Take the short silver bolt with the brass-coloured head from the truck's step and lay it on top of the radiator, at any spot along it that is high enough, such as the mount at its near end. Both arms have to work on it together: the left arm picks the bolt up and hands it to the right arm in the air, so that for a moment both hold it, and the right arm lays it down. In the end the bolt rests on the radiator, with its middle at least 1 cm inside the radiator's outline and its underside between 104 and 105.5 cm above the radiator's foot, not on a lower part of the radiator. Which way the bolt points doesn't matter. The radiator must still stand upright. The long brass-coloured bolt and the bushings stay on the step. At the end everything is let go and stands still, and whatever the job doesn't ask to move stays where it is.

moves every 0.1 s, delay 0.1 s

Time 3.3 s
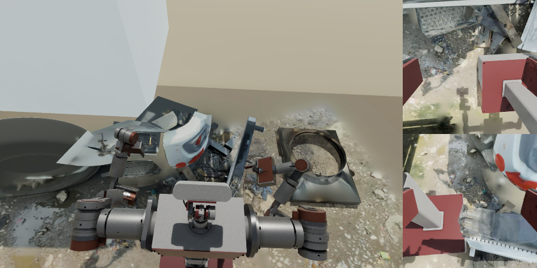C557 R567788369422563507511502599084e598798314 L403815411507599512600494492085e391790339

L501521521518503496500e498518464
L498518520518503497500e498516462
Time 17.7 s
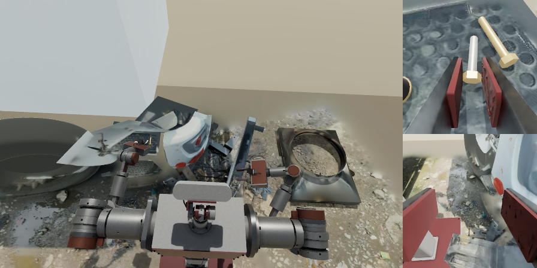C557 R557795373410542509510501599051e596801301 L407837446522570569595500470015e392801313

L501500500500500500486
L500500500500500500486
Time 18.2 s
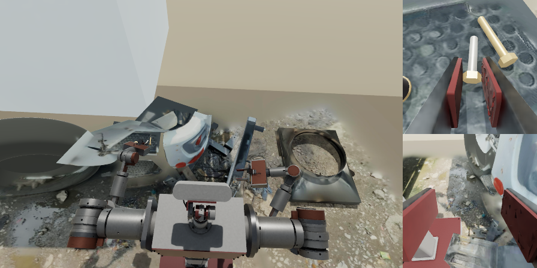C557 R557795373410542509510501599051e596801301 L407836446522570568595500470015e392800313

L500487499
L500492499
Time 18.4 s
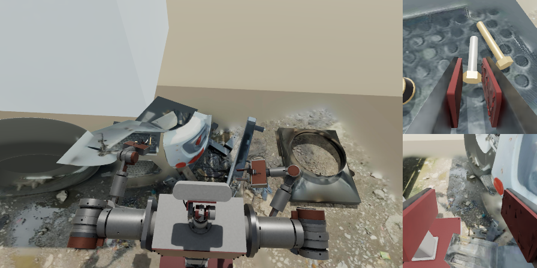C557 R557795373410542509510501599051e596801301 L408834445522570568595500470015e392800314

L500492499
L499488498
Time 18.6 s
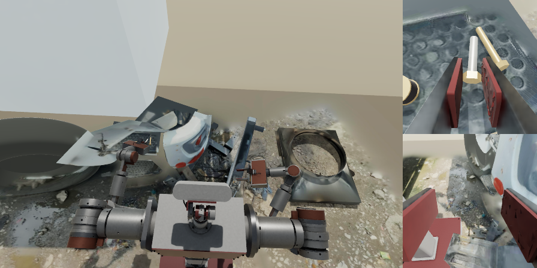C557 R557795373410542509510501599051e596801301 L408832445522570568595500470015e392800314

L499492499
L500493498
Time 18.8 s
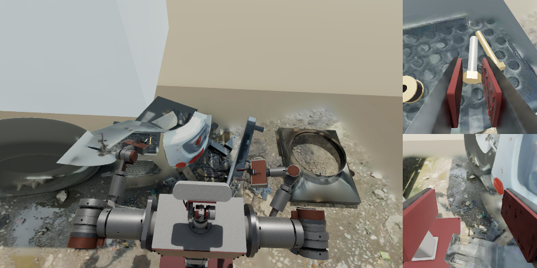C557 R557795373410542509510501599051e596801301 L407830445522570568595500470015e392800314

L499489497
L499493498
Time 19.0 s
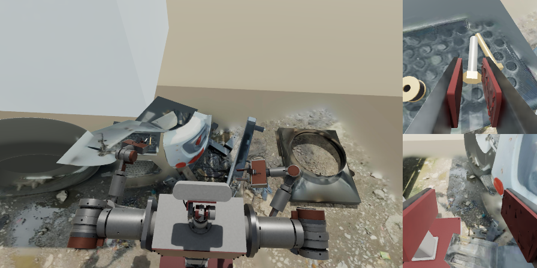C557 R557795373410542509510501599051e596801301 L407828444522570568595500470015e392800314

L500498500
hold
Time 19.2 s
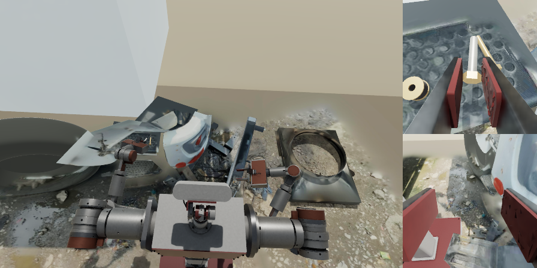C557 R557795373410542509510501599051e596801301 L407827444522570568595500470015e391800314

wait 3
L504501496500503500490e494500496
L515504484500510500490e480500488
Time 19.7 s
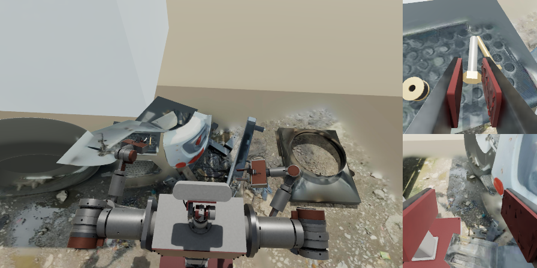C557 R557795373410542509510501599051e596801301 L407826444522570568595500469015e390800314

L530509467499518500490e464498477
L542515447498524499490e451495469
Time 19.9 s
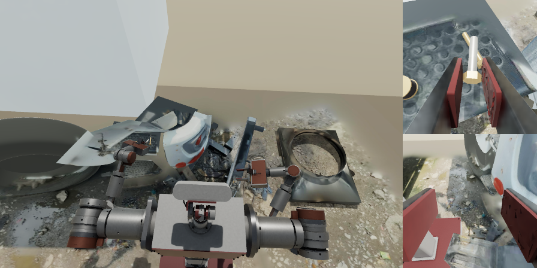C557 R557795373410542509510501599051e596801301 L412827439529570565591500460015e385800311

L550519428496528497490e445489465
L553521413492529496490e446484467
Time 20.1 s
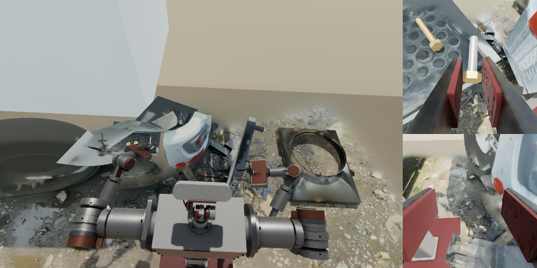C557 R557795373410542509510501599051e596801301 L422830426542570557582498442015e374798305

L547519409491526495490e452482472
L535513421492520495490e462483477
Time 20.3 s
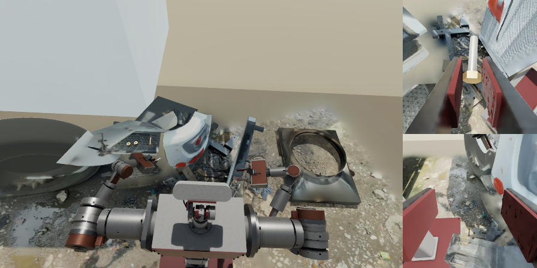C557 R557795373410542509510501599051e596801301 L433834406556572542567491426015e363795299

L520508449494512497490e477488487
L507503481498505499490e492496496
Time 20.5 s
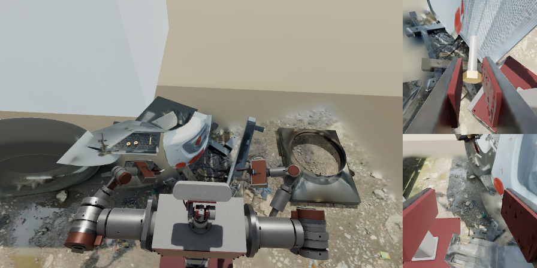C557 R557795373410542509510501599051e596801301 L439837390562572530557484419015e356792295

L501501497
hold
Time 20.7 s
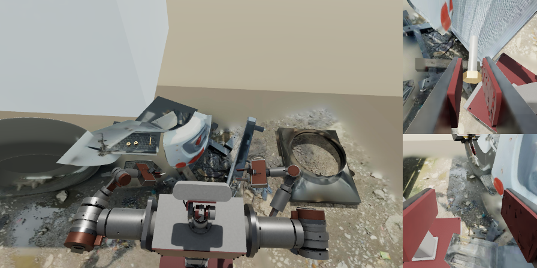C557 R557795373410542509510501599051e596801301 L440837388564572527554483418015e354791294

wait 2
L512500501499501499490e506504505
L546498504499504496490e524512520
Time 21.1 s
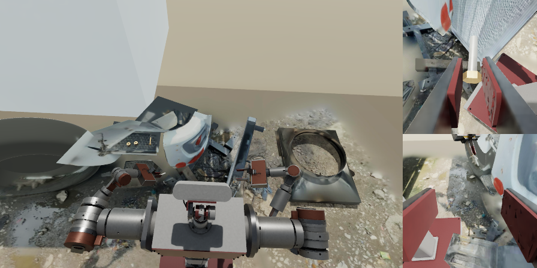C557 R557795373410542509510501599051e596801301 L441837388564572527554483417015e355791295

L589490507499510492490e547520539
L624476507501516491490e567520558
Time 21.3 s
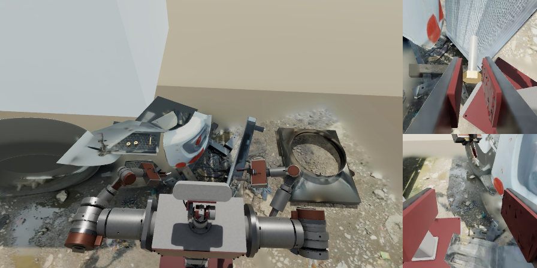C557 R557795373410542509510501599051e596801301 L454836388568569523549480415015e362794300

L646458503504521492490e582511572
L654442492508525495490e591497578
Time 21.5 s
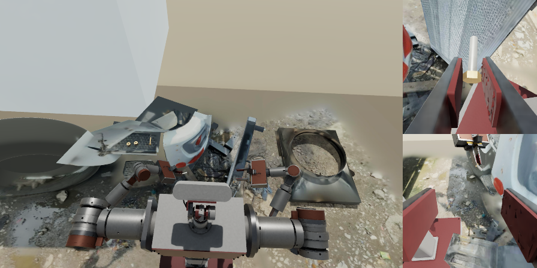C557 R557795373410542509510501599051e596801301 L483831388575564514536478409015e378798313

L644431482512526498490e590482575
L621432475514523500490e582472563
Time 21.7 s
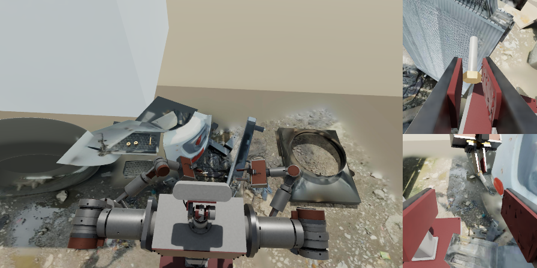C557 R557795373410542509510501599051e596801301 L516818383579562503517484403015e398796328

L589444475514518501490e564470546
L551466483509511501490e538479526
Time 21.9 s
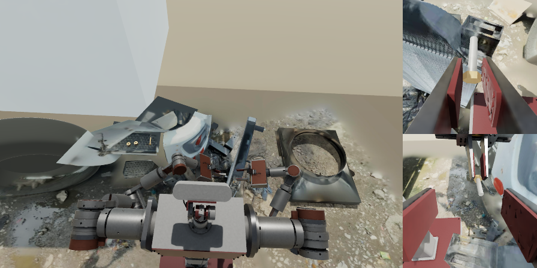C557 R557795373410542509510501599051e596801301 L539804376579562497501494400015e414791340

L518487494503504501490e515491510
L503497499
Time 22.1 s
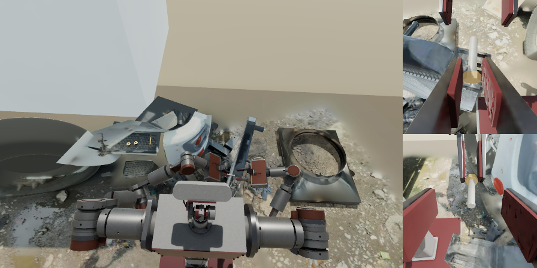C557 R557795373410542509510501599051e596801301 L547799374578562495494499400015e421787345

hold
hold
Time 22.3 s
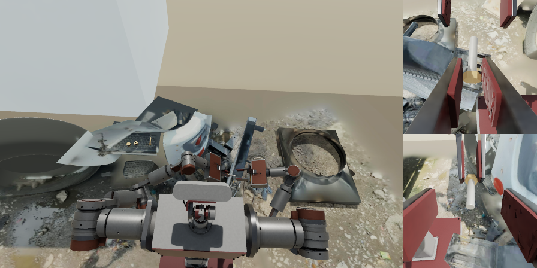C557 R557795373410542509510501599051e596801301 L547798374578563495494499400015e422786345

hold
R498501500500500501479
R497502501500501501479
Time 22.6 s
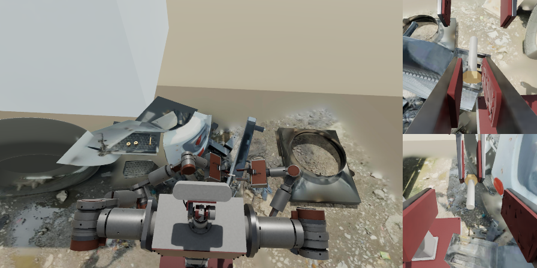C557 R557795373410542509510501599044e596801301 L547799374578563495494499400015e422786345

R496502501500501500493
R496502500
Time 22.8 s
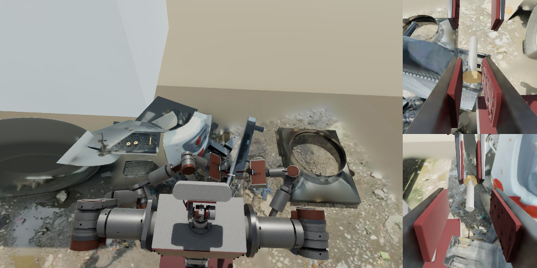C557 R556796373409541510511501599032e595801301 L547799374578563495494499400015e422786345

R498502500
R498501500
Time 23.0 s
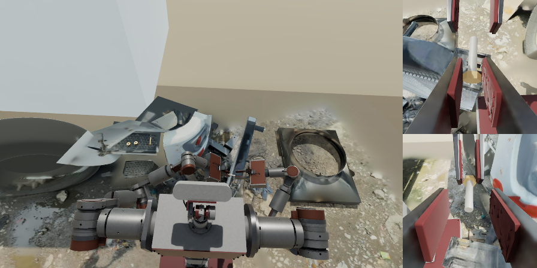C557 R556796373409541510511501599032e594801300 L547799374578563495494499400015e422786345

R497501500
R497502500
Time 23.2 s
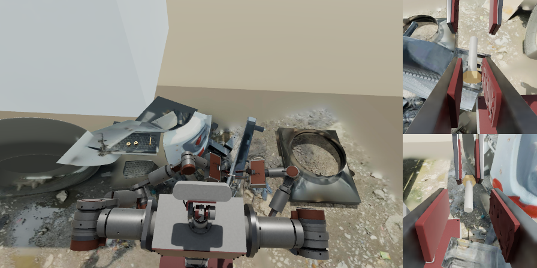C557 R556796373409541510512501599032e594801300 L547799374578563495494499400015e422786345

R498502501500501499500
R498501501
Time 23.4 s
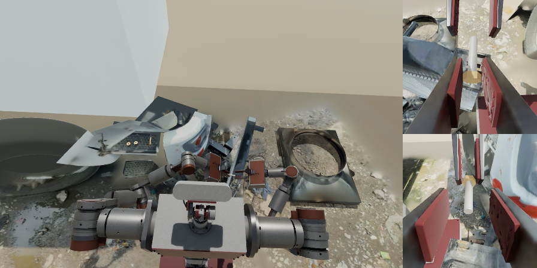C557 R555797373410541511512501599032e594801300 L547799374578563495494499400015e422786345

R497501500
R498501500
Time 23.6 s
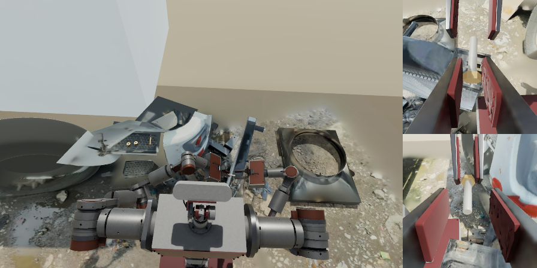C557 R555797374410542511512501599032e593802299 L547799374578563495494499400015e422786345

R499501500
R498501500
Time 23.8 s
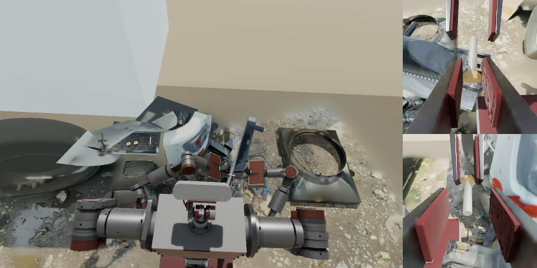C557 R554797374410542511512501599032e593802299 L547799374578563495494499400015e422786345

R498501500
R498501500
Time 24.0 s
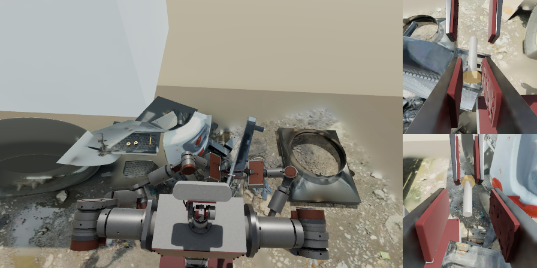C557 R554797374410542511513501599032e593802299 L547799374578563495494499400015e422786345

R498501500
hold
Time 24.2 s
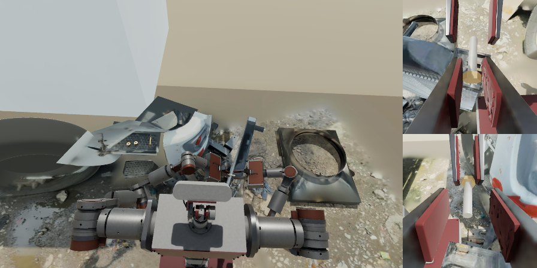C557 R554797374410542511513501599032e593802299 L547799374578563495494499400015e422786345

R499501500
R498502500500501500500
R498501501
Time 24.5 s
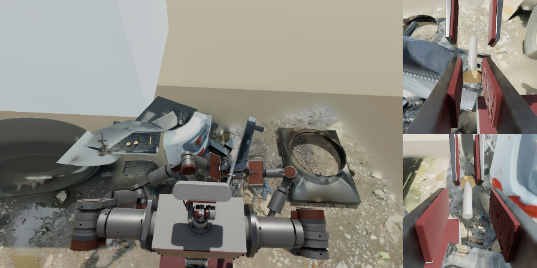C557 R553798374410542511513501599032e592802299 L547799374578563495494499400015e422786345

R498501500
R498501500
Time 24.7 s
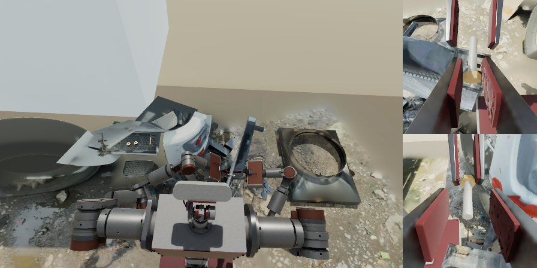C557 R553798374410542512513501599032e592802298 L547799374578563495494499400015e422786345

hold
hold
